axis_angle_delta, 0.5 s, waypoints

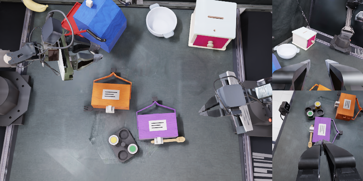R -68 -205 268, -19 70 -68, 97 26 0, 0. L 91 90 279, 30 -92 -27, -91 -36 22, 28. Camera -196 -25 939, 26 0 -97, 4 -100 1

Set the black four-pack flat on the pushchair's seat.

right position: -0.1 -0.1 -0.4; rotation: -1.00 0.08 -0.02 0.6
left position: -9.8 -3.8 -4.6; rotation: 0.63 0.37 -0.68 42.6; gripper: 2.8
